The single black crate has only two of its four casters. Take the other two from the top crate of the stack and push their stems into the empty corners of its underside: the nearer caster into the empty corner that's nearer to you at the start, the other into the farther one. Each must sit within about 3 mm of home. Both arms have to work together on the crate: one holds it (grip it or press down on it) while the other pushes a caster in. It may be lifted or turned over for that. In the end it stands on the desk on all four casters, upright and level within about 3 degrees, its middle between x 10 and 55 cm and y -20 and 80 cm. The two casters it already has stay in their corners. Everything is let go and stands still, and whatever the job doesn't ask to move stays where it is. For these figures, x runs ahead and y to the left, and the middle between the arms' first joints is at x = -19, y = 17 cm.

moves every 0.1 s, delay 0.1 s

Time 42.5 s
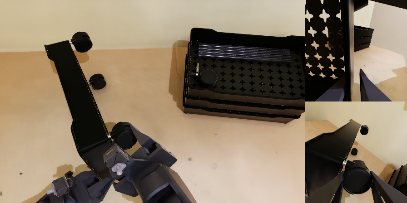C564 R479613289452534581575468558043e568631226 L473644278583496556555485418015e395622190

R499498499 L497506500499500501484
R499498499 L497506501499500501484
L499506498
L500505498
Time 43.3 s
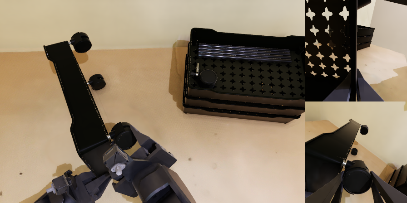C564 R479613289452534581575468558050e568631226 L473645279583497556555485418004e395621190

R507495485
R521489474499500500500
R534489467496501499500
R550495489490505497513
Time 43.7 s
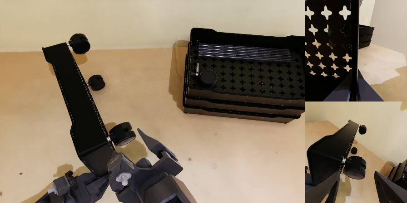C564 R484610283453536581576470558058e570632224 L473645279583498556555485418004e395621191

R557498513484509497513
R556500536483512496508
R550500544483512496500
R541508553481512495500
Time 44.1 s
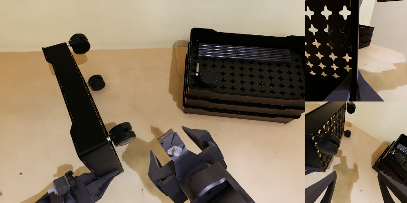C564 R504610289464560572582484555070e579627228 L473645279583498556555485418004e395621191

R536515559479513493500
R535518561478514493500
R531516560477513495500
R529517559477513495500e516440552
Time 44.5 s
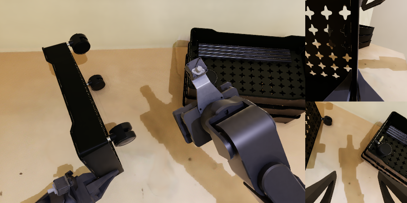C564 R515615308477579557589494545070e580617240 L473645279583498556555485418004e395621191

R535516561478513491500
R542519555479513490500
R537521547480512493500
R526517531486508494500
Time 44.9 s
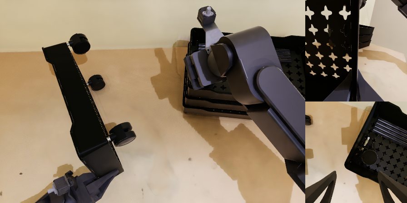C564 R524618329487593534594501533070e582596257 L473645279583498556555485418004e395621191

R516511520490506496500e495470516
R506507507494502498500e500481509
R511502505499502496500
R508502502
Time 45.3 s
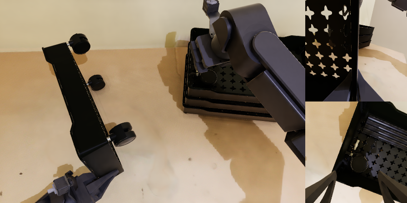C564 R528622336492597524596501528070e579587263 L473645279583498556555485418004e395621191

R507502501
R507503501
R507503501
R506502501
R504501500
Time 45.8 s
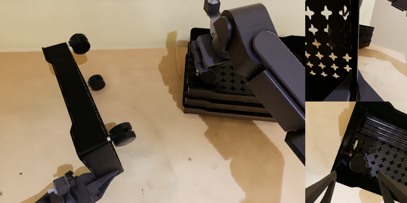C564 R528622336492597524596501527070e579587263 L473645279583498556555485418004e395621191

R504500500
R504500500
R503500500
hold
hold
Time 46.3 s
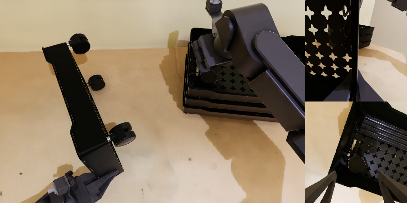C564 R530622336493597524596501526070e580587263 L473645279583498556555485418004e395621191

hold
R500505500499501499500
R501510499498503499500
R500521499497504499500
R498526499497503499500e497497503
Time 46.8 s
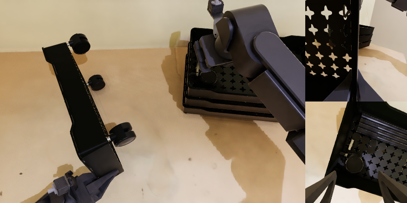C564 R531623337495597524597499523070e580587263 L473645279583498556555485418004e395621191

R495525496496502500500e497494503
R499519496498500498500
R500510502
R499512500
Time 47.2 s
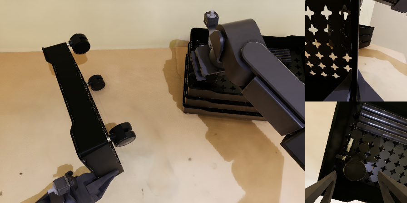C564 R530632336497598522598499521070e579586263 L473645279583498556555485418004e395621191

R499513498e499495502
R497512497e500493503
R502509499499500498489
R504503503500501500489
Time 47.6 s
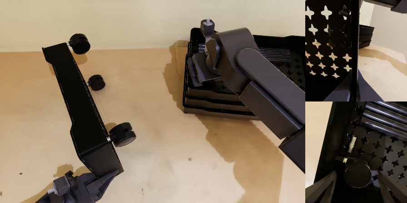C564 R529637335496598521598499522068e579586263 L473645279583498556555485418004e395621191

R502506501499501501493
R501509500
R500508499e500493503
R498505498e500492503
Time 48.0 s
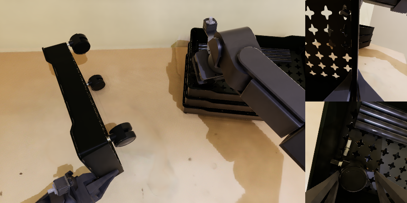C564 R530639336494598520598502521059e579585264 L473645279583498556555485418004e395621190

R502500500
hold
hold
hold
R500500500500500500460
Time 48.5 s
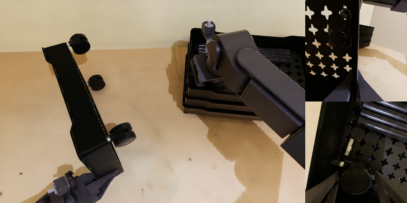C564 R530639336495598520598500521059e579584264 L473645279583498556555485418004e395621190

R501500500500500500460
R500500500500500500460
R500500500500500500460
R500500500500500500460
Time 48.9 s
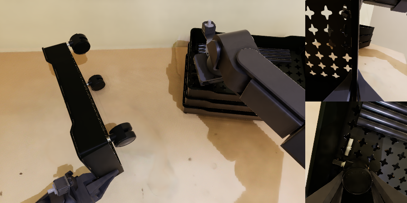C564 R530639336496598520598500521043e579583264 L473645279583498556555485418004e395621190

R500500500500500500460
R501491501502500500490
R502482502504500501490
R504458505510499502490
R502438507514498503490
